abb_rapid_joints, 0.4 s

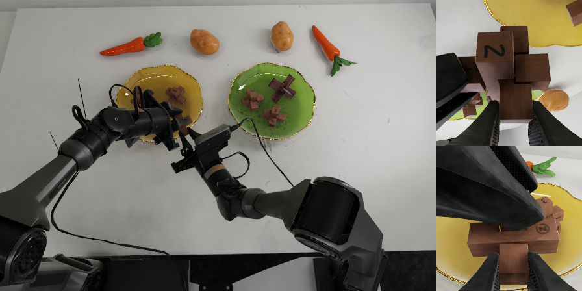R joints 62 116 -48 38 -53 -14, 322 74 110, 83 50 -26, 51 -86 -5, 18. L joints -20 91 -54 -52 26 -90, 353 89 143, 45 -52 -73, 87 43 23, 17. Camera 0 0 850, 37 -1 -93, -2 -100 0
T_ROB_R: MoveAbsJ [61.6,116.0,-48.4,38.4,-53.2,-13.6], vmax, fine, tool0;
T_ROB_R: g_MoveTo 17.5;
T_ROB_L: MoveAbsJ [-19.8,91.1,-53.8,-51.9,25.8,-89.7], vmax, fine, tool0;
T_ROB_L: g_MoveTo 17.2;

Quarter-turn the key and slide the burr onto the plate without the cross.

T_ROB_R: MoveAbsJ [44.3,114.2,-44.6,-8.3,-50.8,0.6], vmax, fine, tool0;
T_ROB_R: g_MoveTo 3.1;
T_ROB_L: MoveAbsJ [-16.1,94.8,-60.1,-49.2,37.6,-83.1], vmax, fine, tool0;
T_ROB_L: g_MoveTo 2.0;
